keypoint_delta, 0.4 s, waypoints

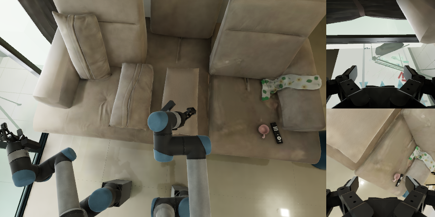R 129 878 246, 53 81 26, 63 -58 51, 85. L -753 862 196, -53 13 84, 7 99 -11, 85. Camera 1300, 0 95 33, 100 0 0

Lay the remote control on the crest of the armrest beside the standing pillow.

R515497476482506491498511494 L500500500501504500500496500
